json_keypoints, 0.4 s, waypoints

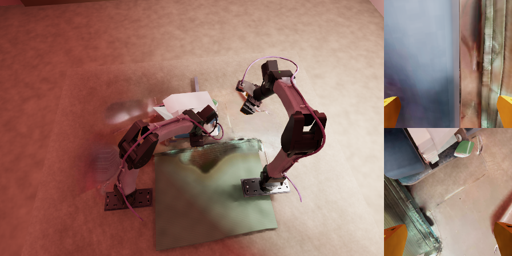R 359 -259 154, 22 41 -88, 88 -47 0, 83. L 278 -26 41, 29 -8 -96, -96 2 -29, 92. Camera -161 27 948, 46 -3 -89, -9 -100 -2
{"right": {"points": [332.4, -308.2, 260.5, 313.4, -234.5, 154.3, 404.7, -283.1, 154.6]}, "left": {"points": [244.1, -16.4, 155.3, 224.8, -24.4, 24.5, 331.9, -27.0, 56.7]}}

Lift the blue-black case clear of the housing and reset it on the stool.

{"right": {"points": [333.5, -308.5, 261.0, 312.9, -234.8, 155.1, 405.0, -282.4, 154.8]}, "left": {"points": [254.8, -16.2, 152.8, 250.1, -26.5, 20.9, 353.0, -26.4, 64.6]}}
